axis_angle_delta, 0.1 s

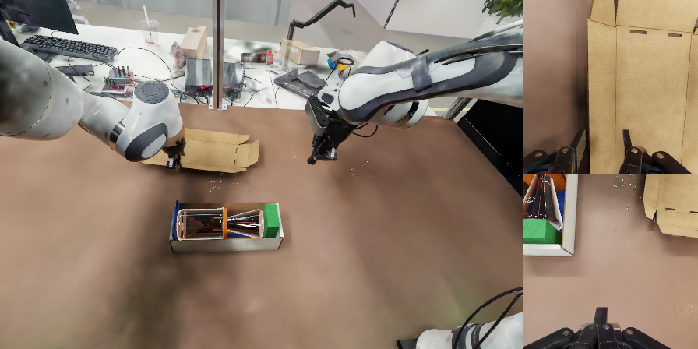R 502 -269 179, -1 25 -97, 100 2 0, 0. L 613 136 51, 31 -3 -95, 94 -12 31, 42. Camera 3 2 717, 63 -16 -76, -9 -99 13

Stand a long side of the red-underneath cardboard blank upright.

right position: 0.0 0.0 0.0; rotation: 0.63 0.30 -0.72 0.1
left position: 0.1 -0.4 -1.3; rotation: -0.86 0.44 -0.27 0.6; gripper: 4.3
